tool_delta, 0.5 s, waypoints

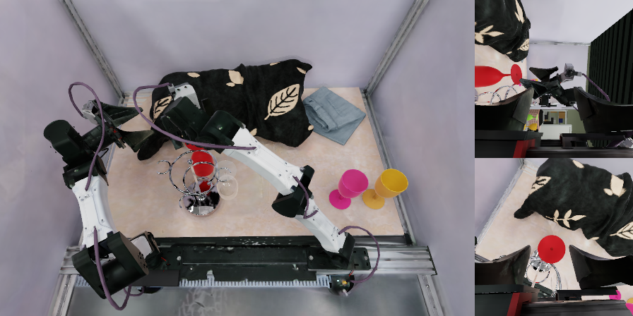R -159 663 482, -35 59 72, 89 -1 45, 88. L -277 575 450, 71 0 70, -1 -100 2, 88. Camera 959, -3 87 50, 100 3 0

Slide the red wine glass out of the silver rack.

R464502527494501506501 L500499500500500500501
